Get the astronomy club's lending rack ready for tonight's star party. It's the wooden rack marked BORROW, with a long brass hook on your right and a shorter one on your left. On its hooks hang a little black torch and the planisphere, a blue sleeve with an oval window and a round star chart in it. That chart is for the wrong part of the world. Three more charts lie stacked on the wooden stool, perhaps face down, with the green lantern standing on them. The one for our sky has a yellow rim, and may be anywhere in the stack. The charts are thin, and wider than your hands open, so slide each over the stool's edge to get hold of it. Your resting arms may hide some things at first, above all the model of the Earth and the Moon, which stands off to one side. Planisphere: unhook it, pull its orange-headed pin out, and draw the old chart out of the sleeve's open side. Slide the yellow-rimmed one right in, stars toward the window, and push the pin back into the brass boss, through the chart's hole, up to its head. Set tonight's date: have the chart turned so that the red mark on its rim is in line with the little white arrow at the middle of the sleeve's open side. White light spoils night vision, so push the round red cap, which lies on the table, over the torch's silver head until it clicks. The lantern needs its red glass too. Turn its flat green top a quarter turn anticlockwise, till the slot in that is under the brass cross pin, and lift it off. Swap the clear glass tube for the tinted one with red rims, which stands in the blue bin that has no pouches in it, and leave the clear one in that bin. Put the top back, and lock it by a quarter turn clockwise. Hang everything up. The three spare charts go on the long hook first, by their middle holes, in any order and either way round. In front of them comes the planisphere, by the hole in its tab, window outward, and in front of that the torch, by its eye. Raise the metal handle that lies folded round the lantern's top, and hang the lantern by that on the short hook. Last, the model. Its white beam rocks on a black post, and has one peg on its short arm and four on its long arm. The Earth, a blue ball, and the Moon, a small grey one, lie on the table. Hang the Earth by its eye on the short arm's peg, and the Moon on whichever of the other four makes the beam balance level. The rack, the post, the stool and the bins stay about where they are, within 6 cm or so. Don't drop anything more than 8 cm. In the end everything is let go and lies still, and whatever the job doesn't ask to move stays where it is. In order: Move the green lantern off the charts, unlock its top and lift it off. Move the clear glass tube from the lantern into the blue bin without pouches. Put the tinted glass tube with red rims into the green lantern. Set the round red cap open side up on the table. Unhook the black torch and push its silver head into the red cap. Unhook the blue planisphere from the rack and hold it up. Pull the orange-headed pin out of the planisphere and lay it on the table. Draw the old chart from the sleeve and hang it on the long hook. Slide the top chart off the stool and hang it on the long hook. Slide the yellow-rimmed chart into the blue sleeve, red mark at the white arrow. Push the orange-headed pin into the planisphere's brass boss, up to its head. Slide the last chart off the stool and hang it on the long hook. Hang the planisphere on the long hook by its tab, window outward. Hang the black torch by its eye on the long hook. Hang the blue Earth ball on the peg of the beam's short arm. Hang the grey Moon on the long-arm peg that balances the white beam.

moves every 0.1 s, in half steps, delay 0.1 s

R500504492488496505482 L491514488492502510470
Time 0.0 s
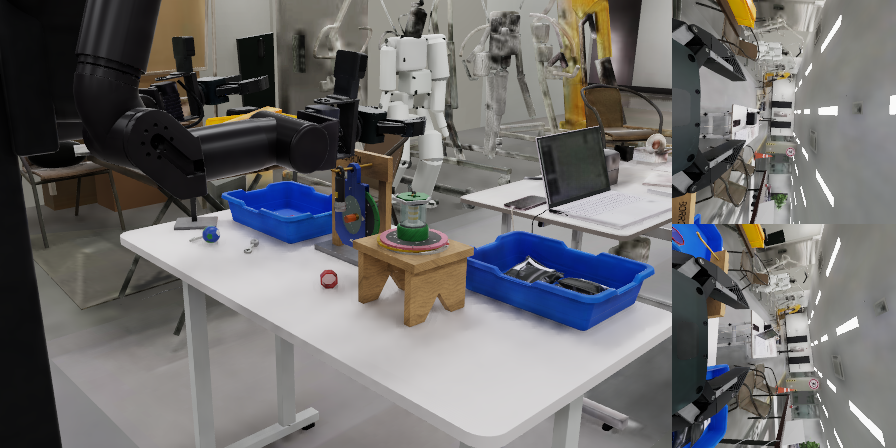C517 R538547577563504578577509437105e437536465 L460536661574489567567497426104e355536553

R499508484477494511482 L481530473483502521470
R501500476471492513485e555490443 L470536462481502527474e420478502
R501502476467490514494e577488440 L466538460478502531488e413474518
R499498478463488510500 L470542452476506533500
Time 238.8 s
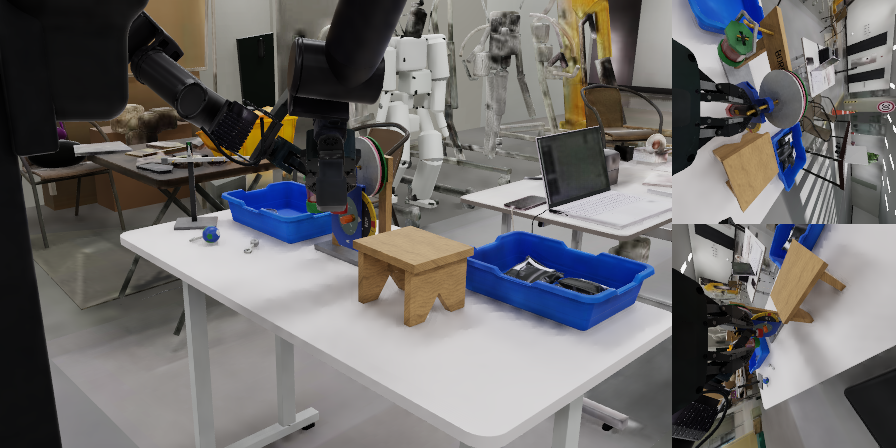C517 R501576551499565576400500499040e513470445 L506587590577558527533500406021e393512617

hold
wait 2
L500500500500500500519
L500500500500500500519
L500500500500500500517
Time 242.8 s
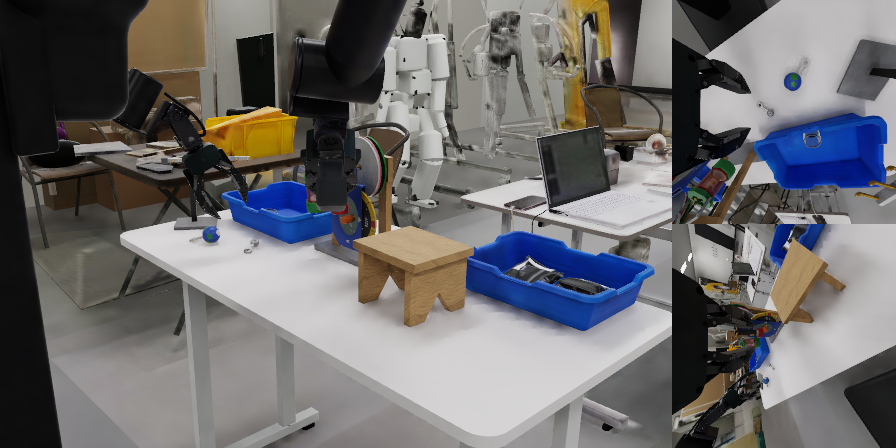C517 R501576551499565576400500499040e513470445 L441611633544589507583456535067e343503622

L450526544476472503500e483504489
L448528541476472503500
L452526538476474503500
L469516526486484501500
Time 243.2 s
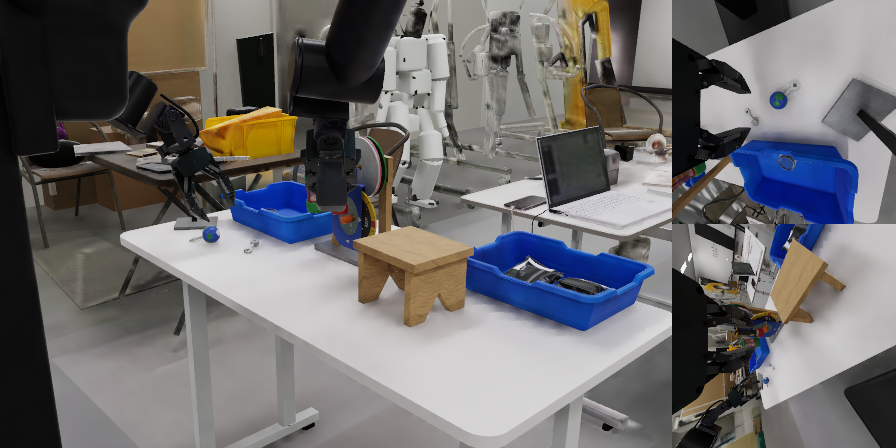C517 R501576551499565576400500499040e513470445 L432616641543590499574466558067e341503620

L473514525488486501500e493518482
L473514519484484501500e493524478
L469518522486484501500
L479512515490488501500
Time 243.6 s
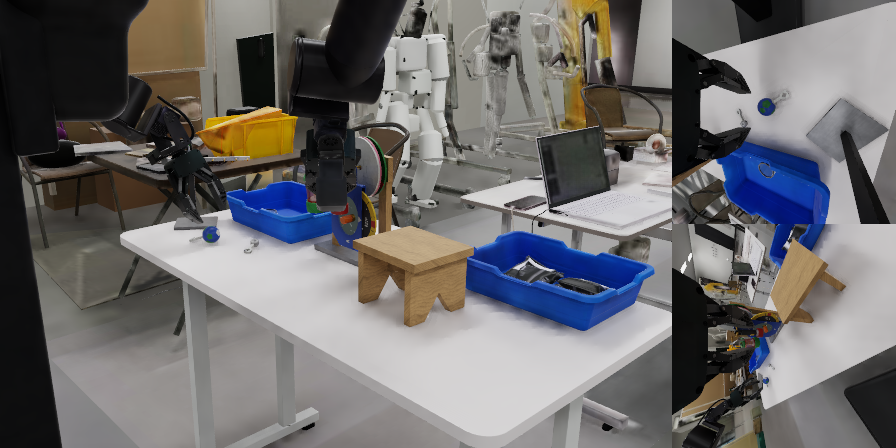C517 R501576551499565576400500499040e513470445 L427618646543590494567473569067e340506618

L483510511490490501500
L486508509492492500500e497524478
L485508511494494500500e497528474
L488508505492492500500
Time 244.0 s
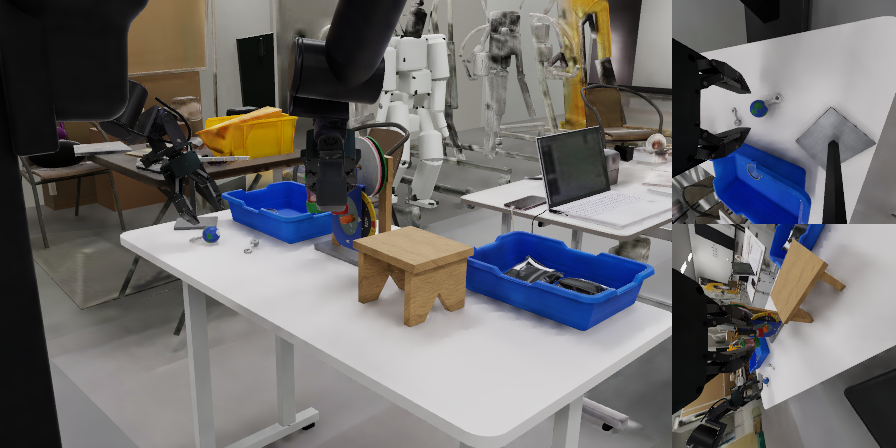C517 R501576551499565576400500499040e513470445 L424620649543590491563477574067e340508616

L486508507494492502500
L488506507494494500500
L492504504494496500500e503524476
L494502504e501524478
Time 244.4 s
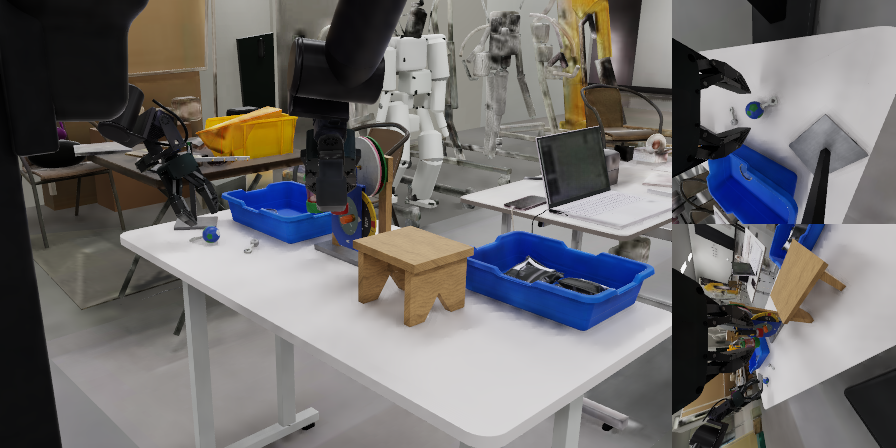C517 R501576551499565576400500499040e513470445 L422621651543590489560481578067e340511614

L500502498
L496502500
hold
hold
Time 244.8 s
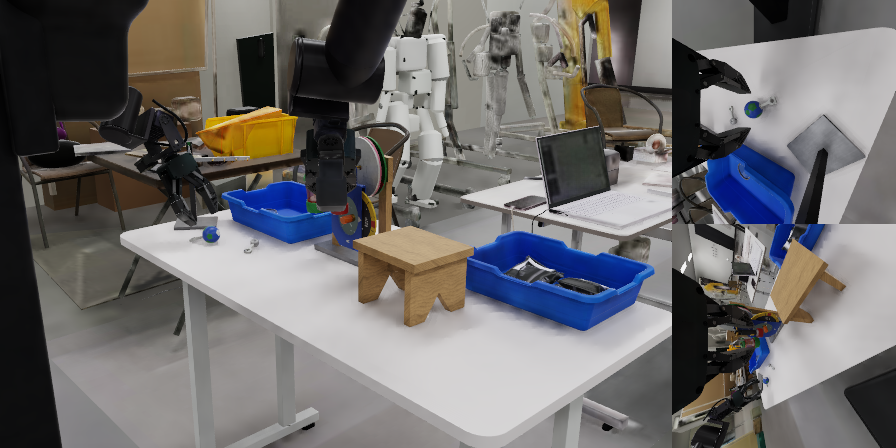C517 R501576551499565576400500499040e513470445 L422621651543589489558481579067e341514612

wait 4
L508516496
L514528495500504500500
L518530495
L512518503e521528479
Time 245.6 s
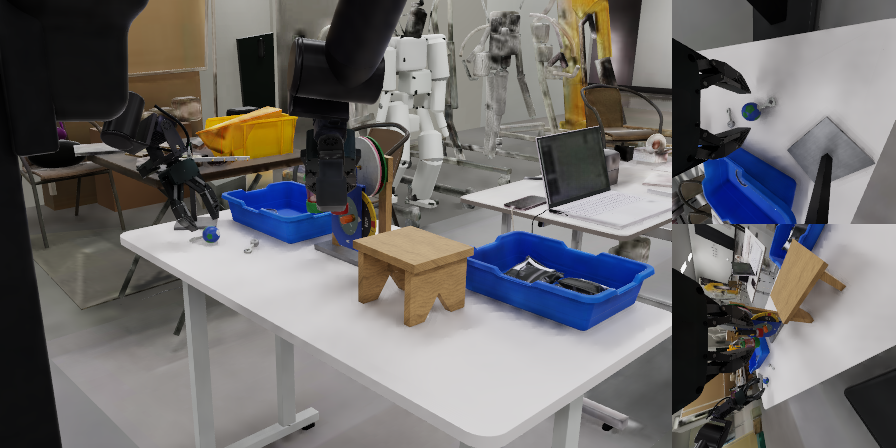C517 R501576551499565576400500499040e513470445 L423625650543589488560482578067e344516611

L510514502e519528477
L508514500500498498500
L504514500
L508512502
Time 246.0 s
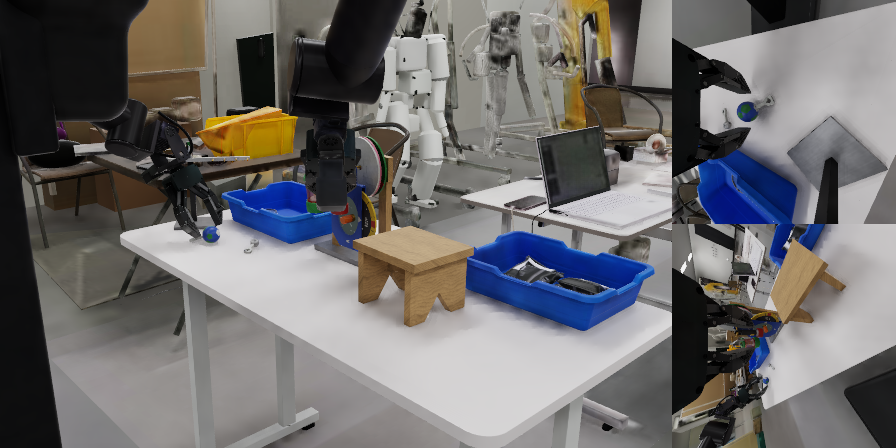C517 R501576551499565576400500499040e513470445 L424629649543590488560482577067e348520608

L510510501500502498500
L508510500
L508510502e519514489
L508508500e515514489
